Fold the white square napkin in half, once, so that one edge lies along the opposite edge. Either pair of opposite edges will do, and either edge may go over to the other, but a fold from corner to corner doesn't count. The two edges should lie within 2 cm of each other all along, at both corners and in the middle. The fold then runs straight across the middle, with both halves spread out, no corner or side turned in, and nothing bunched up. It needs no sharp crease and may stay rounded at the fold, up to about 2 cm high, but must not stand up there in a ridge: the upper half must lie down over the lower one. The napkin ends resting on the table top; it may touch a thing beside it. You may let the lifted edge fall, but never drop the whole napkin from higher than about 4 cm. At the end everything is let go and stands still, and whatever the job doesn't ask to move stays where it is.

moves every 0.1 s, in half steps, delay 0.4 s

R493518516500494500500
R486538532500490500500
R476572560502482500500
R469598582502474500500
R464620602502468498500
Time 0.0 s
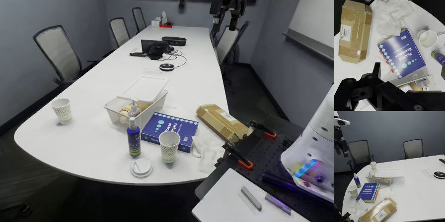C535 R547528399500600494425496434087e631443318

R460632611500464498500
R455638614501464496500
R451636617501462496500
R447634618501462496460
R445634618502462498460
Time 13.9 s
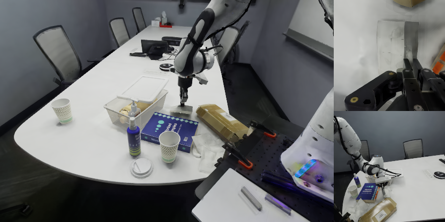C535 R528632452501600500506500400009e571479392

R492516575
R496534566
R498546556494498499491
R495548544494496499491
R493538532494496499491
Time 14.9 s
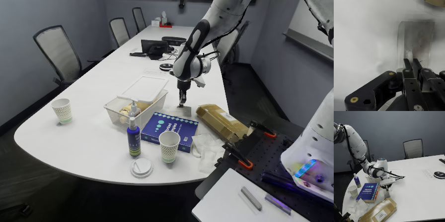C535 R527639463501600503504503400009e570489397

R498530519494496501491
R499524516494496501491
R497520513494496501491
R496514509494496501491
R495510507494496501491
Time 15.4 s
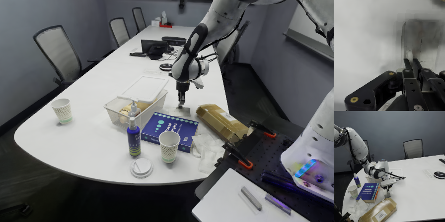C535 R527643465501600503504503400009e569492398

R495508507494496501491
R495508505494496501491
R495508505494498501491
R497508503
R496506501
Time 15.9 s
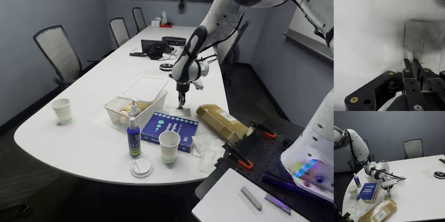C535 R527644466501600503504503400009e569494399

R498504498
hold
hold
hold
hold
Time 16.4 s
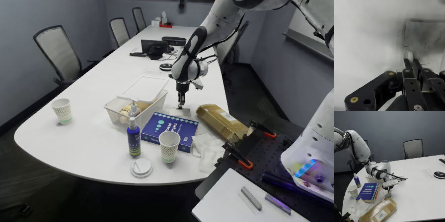C535 R527645467501600500506500400009e570496400

hold
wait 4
R502496500500500500527
R502496500500500500527
R502496500500500500526
R502496500500500500517
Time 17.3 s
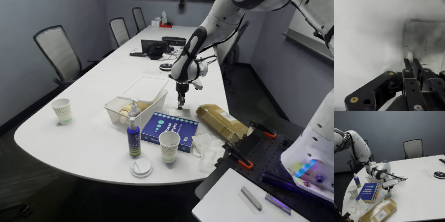C535 R526646467500600500506500400009e570496400

R502496500500500500509
hold
hold
hold
hold
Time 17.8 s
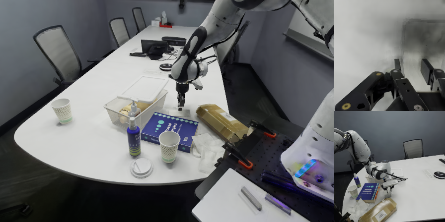C535 R526646467500600500506500400035e570496400

hold
R503500497
R503500497
R503476497
R502450498
R502408498500500498540
R502376498500500498540
R503354495500500498540
R504344491500500500539
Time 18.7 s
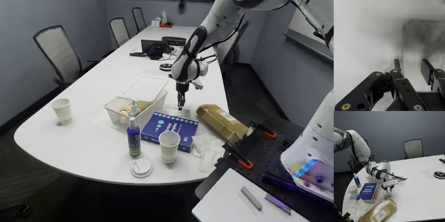C535 R526645467500600500506500400036e571495400

R505388487500500500531
R505436485500500500522
R505480485500500500514
R502506489500500500505
R497512495
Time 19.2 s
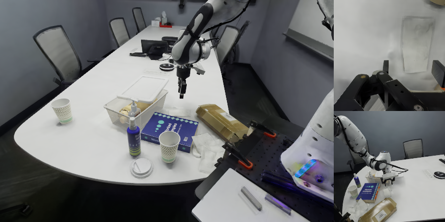C535 R526622469500600500506500400069e574481395

R493506504
R488502511
R488500513
R490500512
R494502509
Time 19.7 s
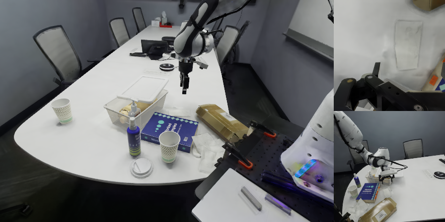C535 R528617465501600499506499400087e576475392

R495502507
R495504507
R497504505
R499504504
hold
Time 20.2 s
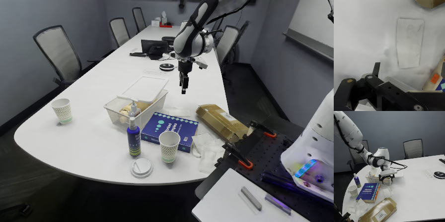C535 R527617466500600500506500400087e576475392

hold
hold
hold
hold
hold
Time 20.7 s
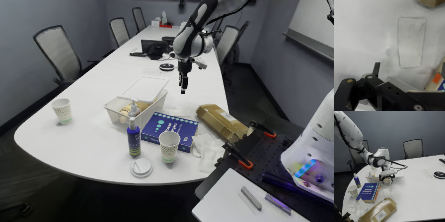C535 R526617467500600500506500400087e576476392

hold
hold
hold
hold
hold
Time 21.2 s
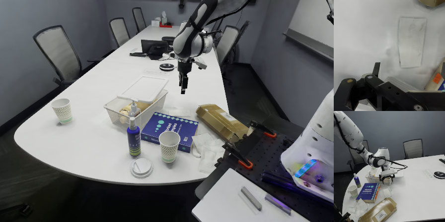C535 R526617467500600501506501400087e576476392

hold
hold
hold
hold
hold
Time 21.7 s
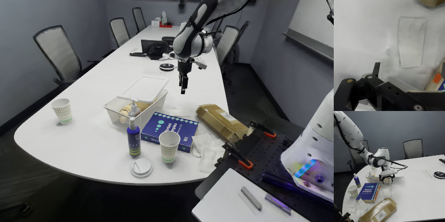C535 R526617467500600501506501400087e576476392

done
